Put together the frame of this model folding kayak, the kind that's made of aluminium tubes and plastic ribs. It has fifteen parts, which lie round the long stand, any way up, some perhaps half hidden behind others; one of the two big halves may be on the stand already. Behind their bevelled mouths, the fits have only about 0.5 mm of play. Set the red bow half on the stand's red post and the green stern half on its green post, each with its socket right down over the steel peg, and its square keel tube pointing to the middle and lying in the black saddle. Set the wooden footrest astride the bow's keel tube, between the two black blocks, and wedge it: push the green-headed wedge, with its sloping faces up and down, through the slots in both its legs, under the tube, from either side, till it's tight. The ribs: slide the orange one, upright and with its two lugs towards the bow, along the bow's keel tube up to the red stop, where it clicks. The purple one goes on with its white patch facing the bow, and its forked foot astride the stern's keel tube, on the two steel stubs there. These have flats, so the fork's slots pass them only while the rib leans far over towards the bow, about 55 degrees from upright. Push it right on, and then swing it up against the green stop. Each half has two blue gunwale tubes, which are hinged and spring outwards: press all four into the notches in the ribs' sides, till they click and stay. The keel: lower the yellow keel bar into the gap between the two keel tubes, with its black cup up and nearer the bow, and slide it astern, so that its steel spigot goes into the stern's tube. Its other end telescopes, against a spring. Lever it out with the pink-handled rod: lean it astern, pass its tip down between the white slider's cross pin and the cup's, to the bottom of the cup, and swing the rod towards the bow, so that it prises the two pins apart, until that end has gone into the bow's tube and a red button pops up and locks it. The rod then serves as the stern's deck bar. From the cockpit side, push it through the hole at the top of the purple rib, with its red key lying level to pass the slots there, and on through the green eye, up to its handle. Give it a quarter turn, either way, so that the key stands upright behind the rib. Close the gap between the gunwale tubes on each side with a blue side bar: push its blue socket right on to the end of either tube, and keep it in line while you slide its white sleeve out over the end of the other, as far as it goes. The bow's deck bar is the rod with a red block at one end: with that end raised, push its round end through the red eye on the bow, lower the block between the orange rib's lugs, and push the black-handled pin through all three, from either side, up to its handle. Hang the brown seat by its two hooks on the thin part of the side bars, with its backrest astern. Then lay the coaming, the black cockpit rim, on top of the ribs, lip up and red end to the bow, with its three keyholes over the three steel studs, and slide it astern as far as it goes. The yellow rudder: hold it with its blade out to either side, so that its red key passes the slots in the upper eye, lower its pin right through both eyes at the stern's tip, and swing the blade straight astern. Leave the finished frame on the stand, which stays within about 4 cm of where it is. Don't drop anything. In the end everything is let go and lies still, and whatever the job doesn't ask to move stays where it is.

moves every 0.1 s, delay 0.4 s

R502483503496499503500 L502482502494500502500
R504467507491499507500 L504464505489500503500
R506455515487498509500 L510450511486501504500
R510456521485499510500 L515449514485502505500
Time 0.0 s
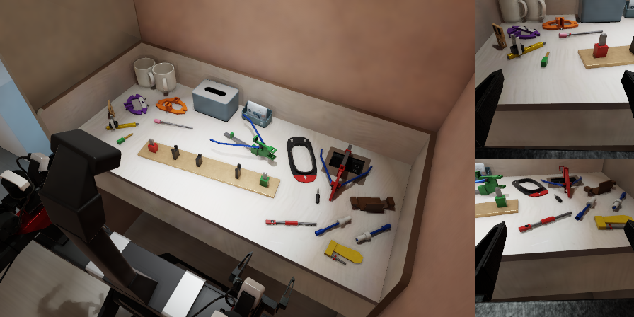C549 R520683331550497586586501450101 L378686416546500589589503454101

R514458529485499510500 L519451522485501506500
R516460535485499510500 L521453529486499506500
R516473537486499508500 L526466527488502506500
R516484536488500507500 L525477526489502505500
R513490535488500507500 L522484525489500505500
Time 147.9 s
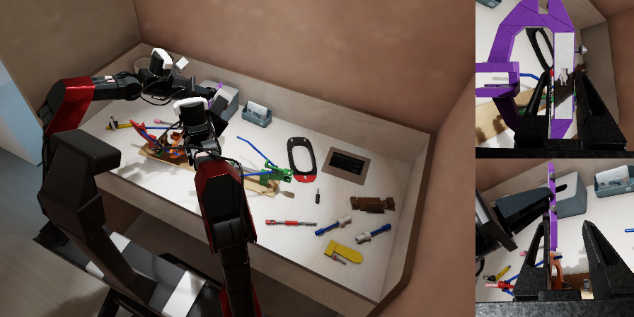C549 R482649431513525596583551476027 L482653450589537526545419462018

L506494493501502498490
L506493493500502497490
L506493493500502497490
L505493494501502497490
L504495495
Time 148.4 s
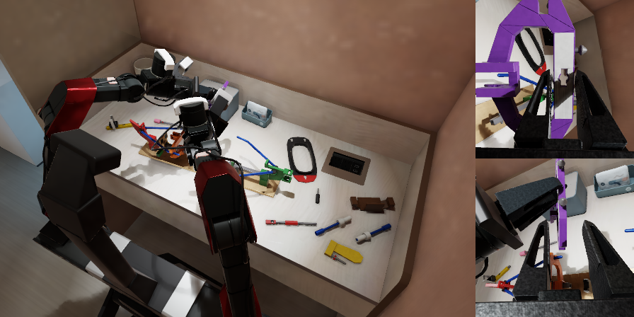C549 R482649431513525596583551476027 L485651447592533523540418459018

L502496496
L501496497
L500496498
L500497498
L500497498
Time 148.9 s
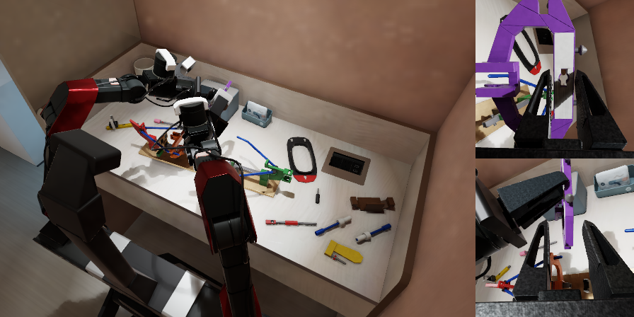C549 R482649431513525596583551476027 L487649445593531521537417458018

L501498498
L500498498
hold
hold
hold
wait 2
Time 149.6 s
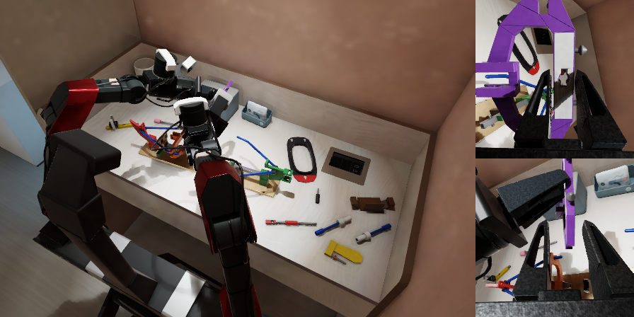C549 R482649431513525596583551476027 L487648445593530521536417457018

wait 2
R501503507
R503505512500500499500
R503506510
R503506509
R502503509
R502503509
R502503507
R501504506
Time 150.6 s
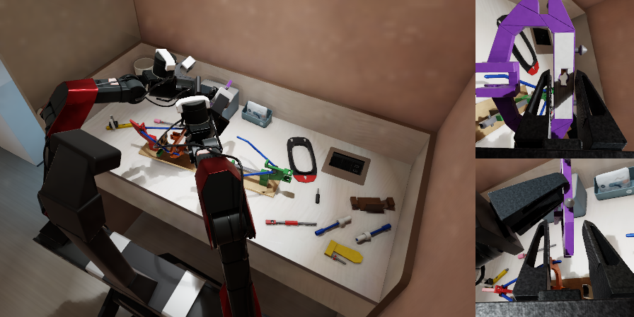C549 R482650434513525596583550476027 L487648445593530521536417457018

R502504506
R501503506
R501503505499500499500
R501502504
R501502502
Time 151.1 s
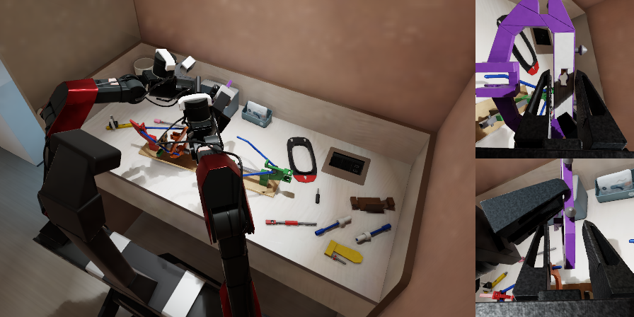C549 R483651438513525596583550476027 L487648445593530521536417457018

R501502501
hold
hold
hold
hold
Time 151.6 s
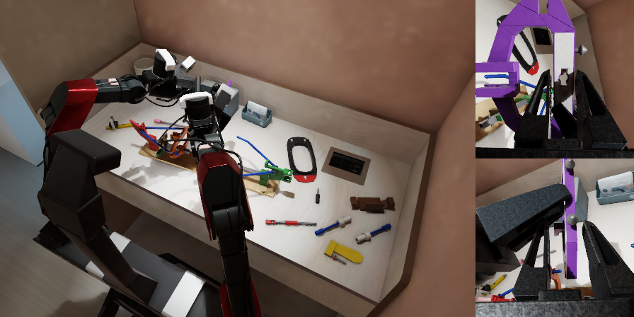C549 R483651440513524596583550476027 L487648445593530521536417457018

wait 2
R500500499500500500472
R500500500500500500472
R500500500500500500486
R499500500500500500492
R499500500500500500492
